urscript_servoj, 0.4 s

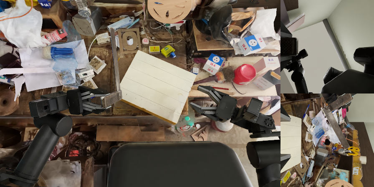R joints 36 -23 -17 -137 -18 14 57, 309 -162 205, 49 86 -17, 87 -48 6, 59. L joints 11 39 -13 -107 50 -39 -76, 275 143 288, -10 -91 39, -90 -8 -42, 32. Camera 151 37 792, 28 0 -96, 0 -100 0
servoj([0.6352, -0.3979, -0.2932, -2.3891, -0.3213, 0.2365, 1.0007]) # right
rq_move(115) # right
servoj([0.1914, 0.6837, -0.2347, -1.8605, 0.8796, -0.6805, -1.3327]) # left
rq_move(179) # left

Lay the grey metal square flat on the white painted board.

servoj([0.5755, -0.3854, -0.1757, -2.3129, -0.3007, 0.1136, 1.0324]) # right
rq_move(116) # right
servoj([0.1910, 0.6837, -0.2351, -1.8643, 0.8788, -0.6796, -1.3316]) # left
rq_move(255) # left
